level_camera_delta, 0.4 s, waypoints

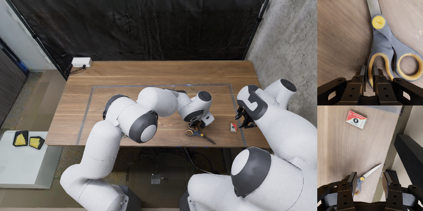R 409 883 445, -22 98 2, 18 6 -98, 39. L 214 1083 522, 0 100 0, -79 0 -62, 9. Camera 1106, -2 85 53, 100 2 0

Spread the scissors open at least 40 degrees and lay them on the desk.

R496512503511477526491 L500500500500500500491
